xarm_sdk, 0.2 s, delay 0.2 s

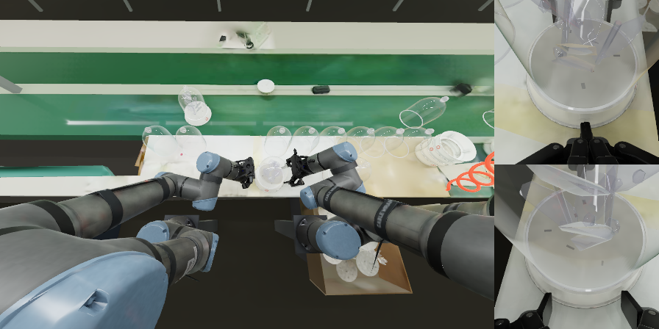R 272 -192 16, -5 53 -85, 100 9 -1, 76. L 257 -31 24, 4 -53 -85, -100 -9 1, 0. Camera 71 -1 755, 33 0 -94, 0 -100 1
right.set_servo_cartesian([271.6, -191.8, 15.7, -179.5, -32.0, 94.7])
right.set_gripper_position(735)
left.set_servo_cartesian([257.1, -31.2, 24.5, 179.6, -32.1, -84.9])
left.set_gripper_position(5)

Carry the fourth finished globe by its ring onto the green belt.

right.set_servo_cartesian([271.7, -189.1, 18.8, -179.7, -32.0, 94.8])
right.set_gripper_position(730)
left.set_servo_cartesian([259.1, -33.8, 27.0, 179.8, -32.1, -85.0])
left.set_gripper_position(0)
